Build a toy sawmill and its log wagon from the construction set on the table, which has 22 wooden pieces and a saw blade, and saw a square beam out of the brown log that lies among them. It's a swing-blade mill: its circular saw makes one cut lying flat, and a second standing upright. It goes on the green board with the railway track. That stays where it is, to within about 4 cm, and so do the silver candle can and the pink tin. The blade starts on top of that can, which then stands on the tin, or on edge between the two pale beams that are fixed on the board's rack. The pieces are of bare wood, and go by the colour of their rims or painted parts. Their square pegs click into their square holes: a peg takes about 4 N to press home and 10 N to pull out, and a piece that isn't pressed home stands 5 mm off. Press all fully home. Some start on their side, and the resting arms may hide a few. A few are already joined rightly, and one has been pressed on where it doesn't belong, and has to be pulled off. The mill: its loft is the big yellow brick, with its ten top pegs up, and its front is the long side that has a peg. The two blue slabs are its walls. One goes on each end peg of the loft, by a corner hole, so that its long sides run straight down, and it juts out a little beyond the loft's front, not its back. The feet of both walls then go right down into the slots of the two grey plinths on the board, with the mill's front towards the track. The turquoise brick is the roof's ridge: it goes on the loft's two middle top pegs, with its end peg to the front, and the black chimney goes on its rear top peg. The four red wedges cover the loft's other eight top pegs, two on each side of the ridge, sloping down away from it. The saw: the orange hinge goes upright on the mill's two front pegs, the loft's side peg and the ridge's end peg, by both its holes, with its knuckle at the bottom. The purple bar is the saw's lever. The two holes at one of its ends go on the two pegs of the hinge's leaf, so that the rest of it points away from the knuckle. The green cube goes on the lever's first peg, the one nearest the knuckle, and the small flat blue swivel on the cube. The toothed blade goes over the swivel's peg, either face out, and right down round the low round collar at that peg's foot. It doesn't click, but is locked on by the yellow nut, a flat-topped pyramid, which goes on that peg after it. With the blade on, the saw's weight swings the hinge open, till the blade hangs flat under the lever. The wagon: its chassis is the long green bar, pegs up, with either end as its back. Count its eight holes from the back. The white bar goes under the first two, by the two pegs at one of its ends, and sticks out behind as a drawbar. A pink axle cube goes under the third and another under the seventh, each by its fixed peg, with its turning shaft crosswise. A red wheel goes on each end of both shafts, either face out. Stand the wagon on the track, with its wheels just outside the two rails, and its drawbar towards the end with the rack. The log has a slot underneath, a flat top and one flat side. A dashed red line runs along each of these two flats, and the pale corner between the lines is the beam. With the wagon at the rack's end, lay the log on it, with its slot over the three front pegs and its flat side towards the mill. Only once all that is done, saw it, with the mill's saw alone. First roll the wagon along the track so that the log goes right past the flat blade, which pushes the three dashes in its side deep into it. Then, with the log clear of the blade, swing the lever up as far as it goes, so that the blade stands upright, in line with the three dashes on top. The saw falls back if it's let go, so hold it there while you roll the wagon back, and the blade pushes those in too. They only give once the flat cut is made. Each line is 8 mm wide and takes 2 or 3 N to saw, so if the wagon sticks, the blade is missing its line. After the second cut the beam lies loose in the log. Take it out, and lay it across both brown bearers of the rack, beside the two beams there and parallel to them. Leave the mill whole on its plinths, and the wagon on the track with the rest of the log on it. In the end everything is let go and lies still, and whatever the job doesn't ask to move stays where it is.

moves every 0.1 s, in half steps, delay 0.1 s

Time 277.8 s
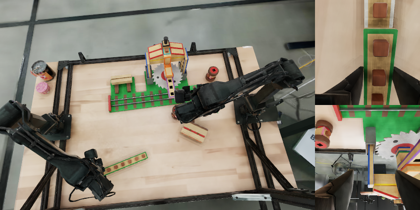C569 R533670339493571570401500490045 L435712255500600499464501593031

L498512504
L498512504
L495514506504500502490
L496512504
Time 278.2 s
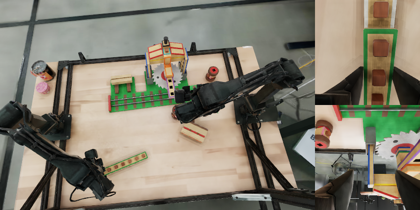C569 R533670339493571570401500490045 L435714256500600499464501593031

L496510504
L496508504
L496508504
L498508504
L498508504
L496508504
L496508504
L496508504
L498508504
L496508504
L496508504
L496508504
L498510504
R493502485478504516508 L500498502500500502490
R489506471457510530508 L500488498498500500490
R491530469434528536505 L502474498
R498554478420542534500 L502460498
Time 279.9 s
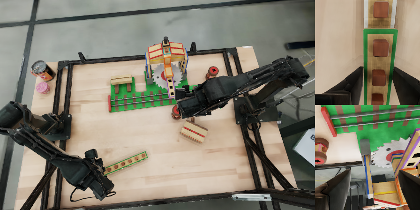C569 R532671336487582556401486497052 L435713256500600499463500593031

R500566484412550531500 L528456505495474489490
R497566486411550529500 L551458511488446481490
R489542487412546533500 L572462521481420474490
R483522486412544539500 L582466526475412473490
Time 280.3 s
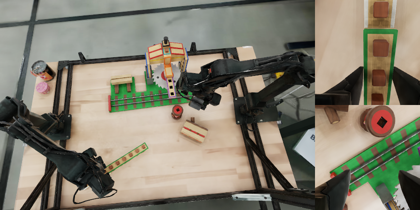C569 R532683333478597508413476542052 L441705257509600496443509582031

R479492490411538547500 L583468534471410473490
R482476498413534550500 L581466538469410473490
R499456506420524554500 L578460544465410472490
R517448510428514557500 L575454550463412472490
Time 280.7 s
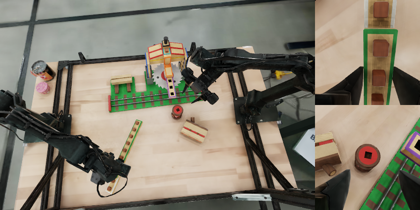C569 R528681332444575465436488576052 L458698263533594490411534530031

R521474514438506552500 L571450555459414472490
R518504520447504547500 L566448559455416471490
R509556515467502529500 L560444564451418471490
R501590512482502514500 L556442568449420471490
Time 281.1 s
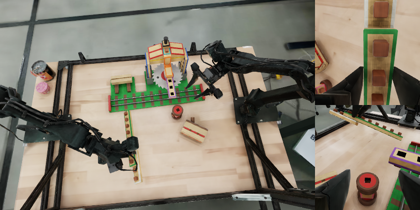C569 R531678335422532447444500583052 L472689274556582492421550464031

R506616497494502503500 L551438571445424468490
R518622486 L547434575443426466490
R514598485 L538432580441428464490
R505574494 L532430584440430462490
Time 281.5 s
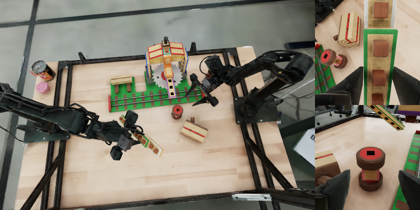C569 R532700334420526446445502583052 L482677289575566500466540415031

R500538500 L522428585438436458490
R502514500 L518424586436438455490
L507424589434442453490
L499424588435446451490
